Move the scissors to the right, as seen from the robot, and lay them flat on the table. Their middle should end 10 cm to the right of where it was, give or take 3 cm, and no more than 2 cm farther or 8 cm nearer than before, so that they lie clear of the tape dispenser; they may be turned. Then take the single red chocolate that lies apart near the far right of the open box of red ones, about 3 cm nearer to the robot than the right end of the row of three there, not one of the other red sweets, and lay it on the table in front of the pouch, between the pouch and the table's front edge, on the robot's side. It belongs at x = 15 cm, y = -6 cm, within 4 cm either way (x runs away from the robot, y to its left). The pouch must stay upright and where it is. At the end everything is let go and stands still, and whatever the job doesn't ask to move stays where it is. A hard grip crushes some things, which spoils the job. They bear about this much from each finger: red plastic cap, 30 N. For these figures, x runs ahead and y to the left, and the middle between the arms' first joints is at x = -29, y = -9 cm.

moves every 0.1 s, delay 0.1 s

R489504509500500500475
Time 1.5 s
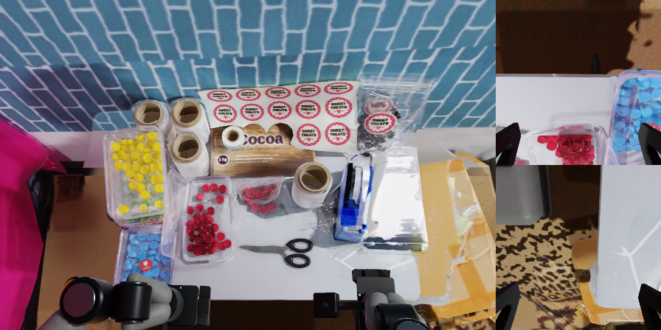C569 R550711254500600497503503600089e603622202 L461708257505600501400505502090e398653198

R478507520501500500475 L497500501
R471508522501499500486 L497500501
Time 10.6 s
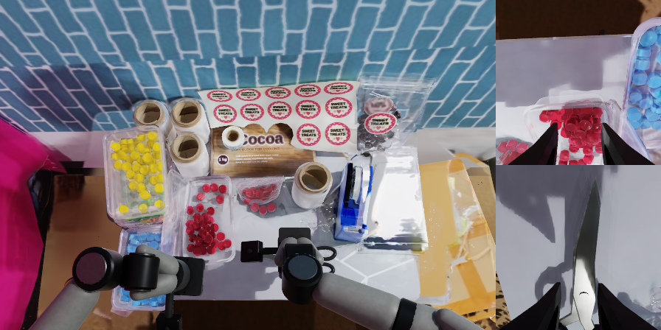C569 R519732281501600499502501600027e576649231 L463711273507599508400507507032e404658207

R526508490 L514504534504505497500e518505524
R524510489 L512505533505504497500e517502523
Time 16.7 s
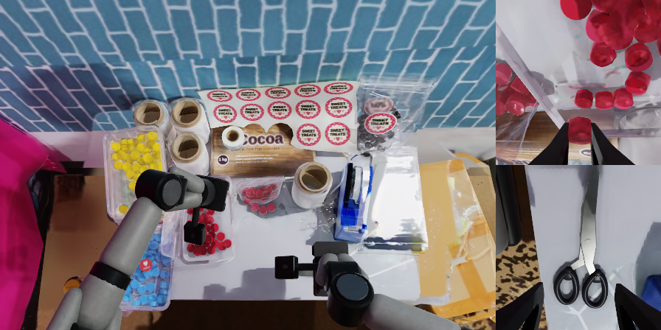C569 R534724273500600500502500600053e590639222 L474726320520594528404513525016e434655237

hold
L509500488500498500500
L518500476500496500500
L519502473499497500500
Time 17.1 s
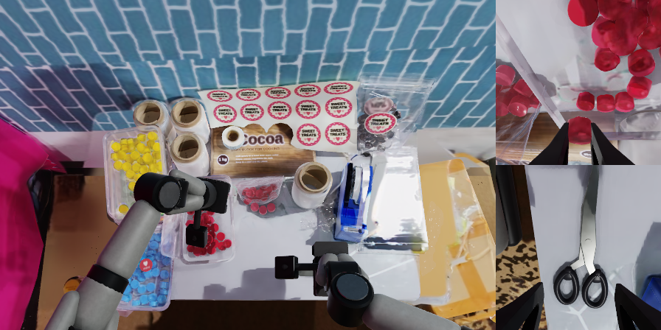C569 R534724273500600500502500600053e590639222 L476726318519594528403513522016e432656235

L516503474499497500500
L518500474501496501500
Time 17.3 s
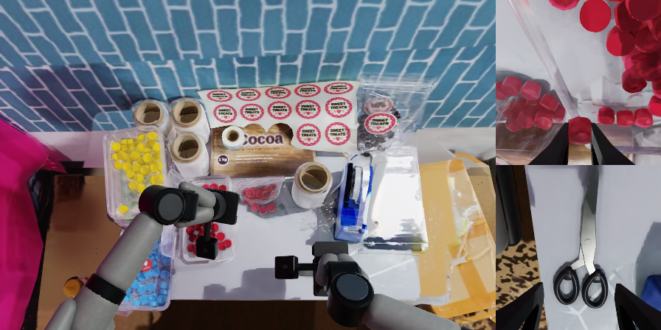C569 R534724273500600500502500600053e590639222 L480727313520594528403514520016e429658233

L518499475501496501500
L519500473500496500500
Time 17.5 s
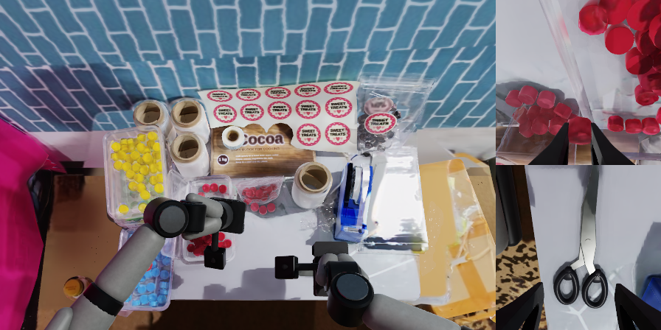C569 R534724273500600500502500600053e590639222 L483726308518594529402514517016e426660230

L518500473500496500500
L519500473500497500500
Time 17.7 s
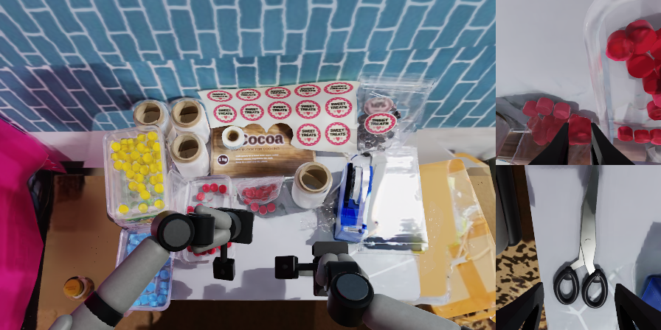C569 R534724273500600500502500600053e590639222 L488727302517594530402514513016e423662226

L517509475500497500500
L516518478500496500500
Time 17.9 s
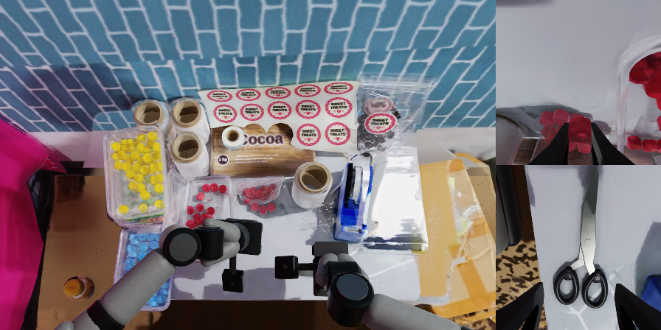C569 R534724273500600500502500600053e590639222 L492727296517594530402514511016e422663224

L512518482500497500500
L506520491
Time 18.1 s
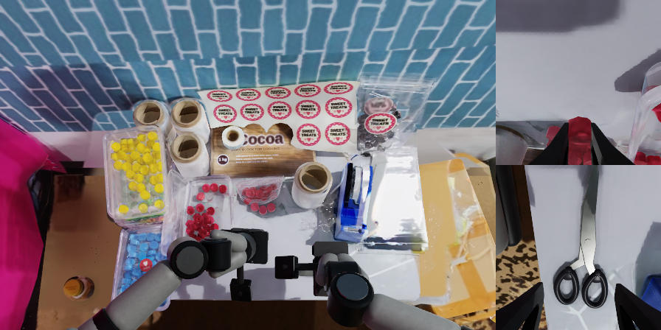C569 R534724273500600500502500600053e590639222 L495731292516594530401515508016e422666222

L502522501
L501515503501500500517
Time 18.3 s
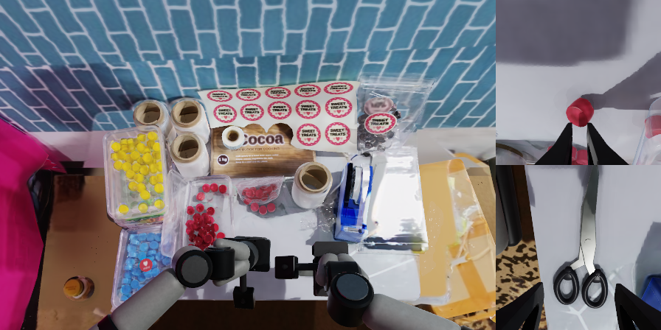C569 R534724273500600500502500600053e590639222 L495736290515594530401514507011e422668221

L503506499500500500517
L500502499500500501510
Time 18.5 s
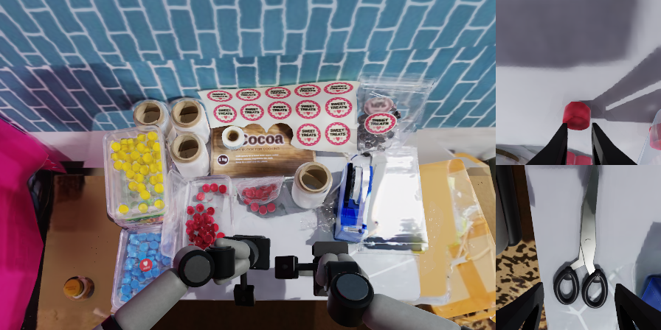C569 R534724273500600500502500600053e590639222 L495738291516594531401514507022e423669221

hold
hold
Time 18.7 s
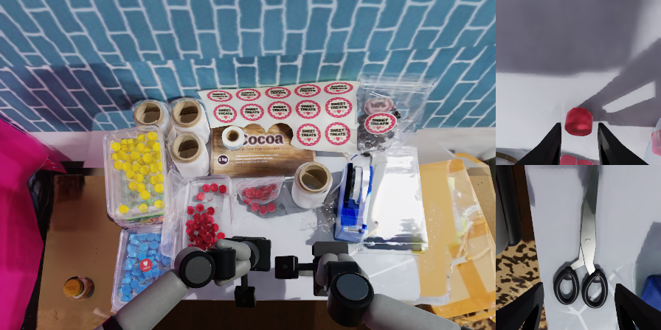C569 R534724273500600500502500600053e590639222 L496738290516594530401514507027e423670221

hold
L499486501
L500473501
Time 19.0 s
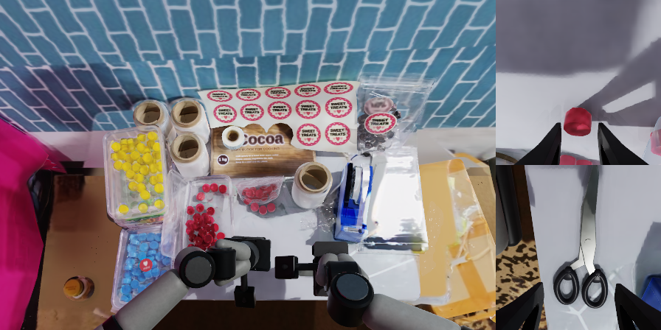C569 R534724273500600500502500600053e590639222 L496738290515594530401514507028e423670221

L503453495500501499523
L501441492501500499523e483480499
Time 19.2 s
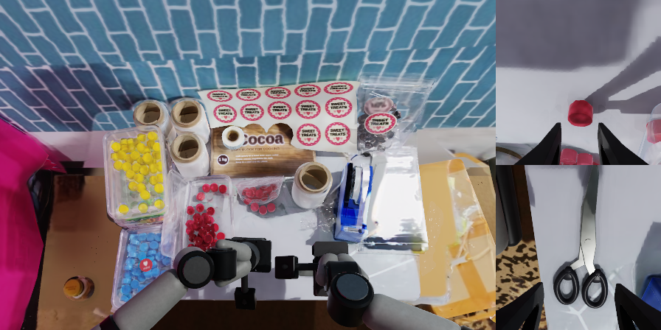C569 R534724273500600500502500600053e590639222 L496733289515595529401513507032e422668221

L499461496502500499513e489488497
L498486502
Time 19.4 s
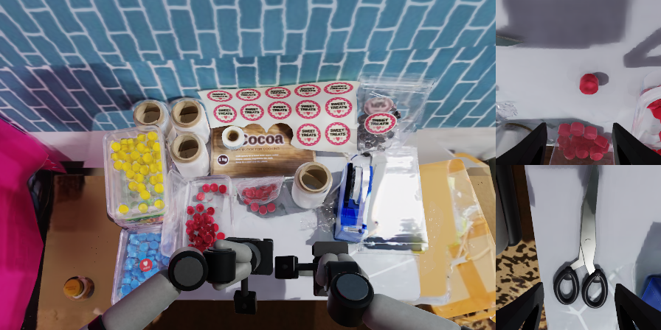C569 R534724273500600500502500600053e590639222 L497722287516594530401514508050e419664221

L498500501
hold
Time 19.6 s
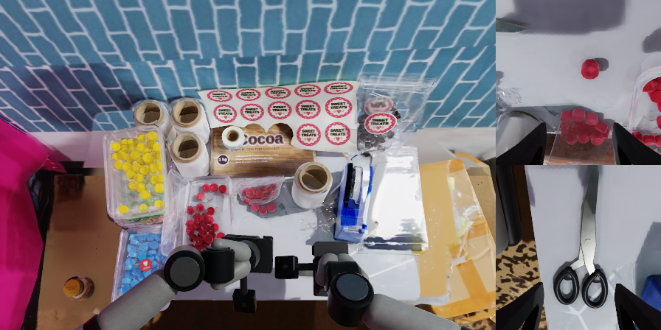C569 R534724273500600500502500600053e590639222 L496720288515594531401514507050e418663221

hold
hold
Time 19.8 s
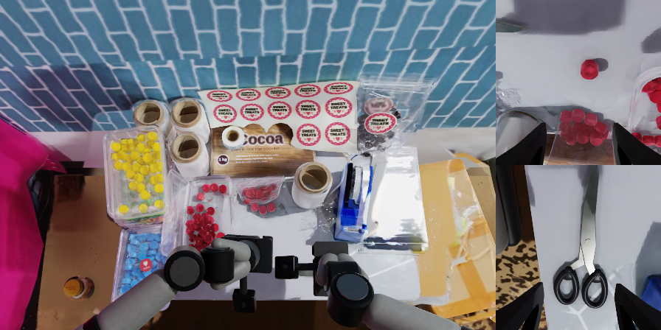C569 R534724273500600500502500600053e590639222 L496720288515594531401514507050e418663221

hold
hold
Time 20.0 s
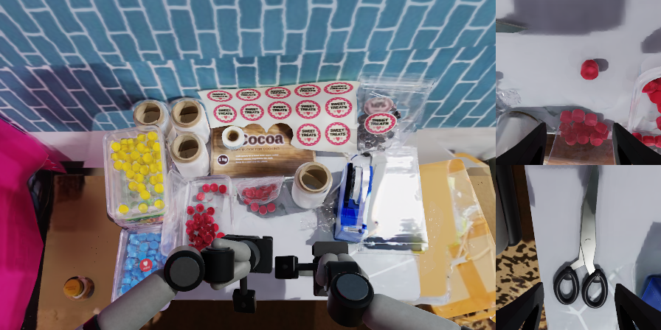C569 R534724273500600500502500600053e590639222 L496720287516594531401514507050e418663221

hold
hold
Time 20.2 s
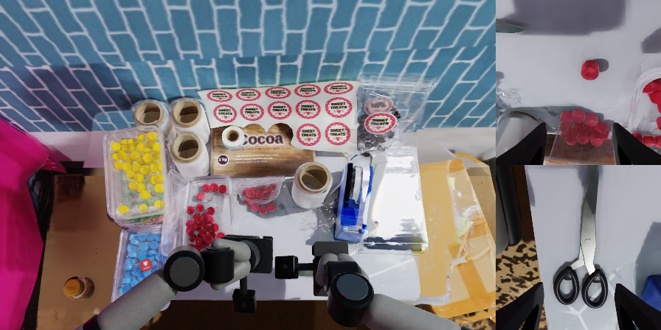C569 R534724273500600500502500600053e590639222 L496720287516594531401514507050e418663221

hold
hold
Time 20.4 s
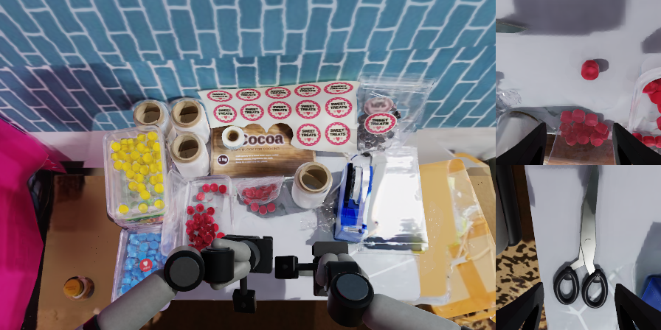C569 R534724273500600500502500600053e590639222 L496720287516594531401514507050e418663221

hold
hold
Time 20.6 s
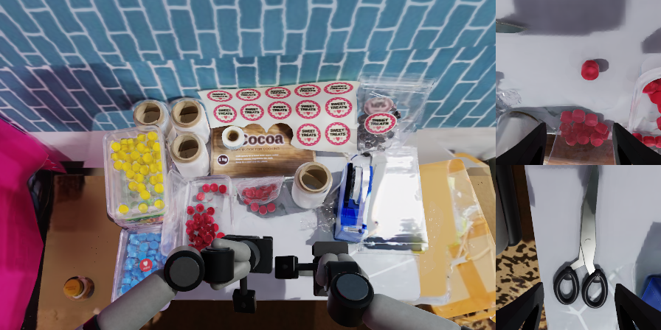C569 R534724273500600500502500600053e590639222 L496720287516594531401514507050e418663221

hold
hold
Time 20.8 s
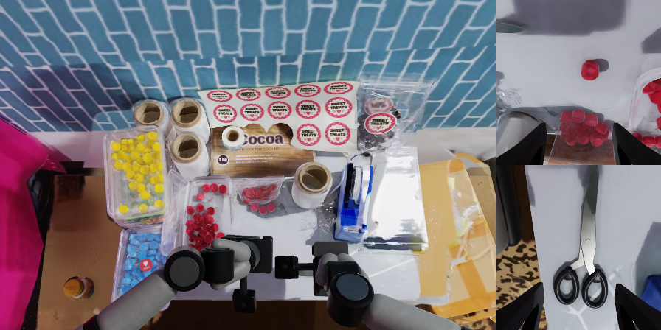C569 R534724273500600500502500600053e590639222 L496720287516594531401514507050e418663221

done
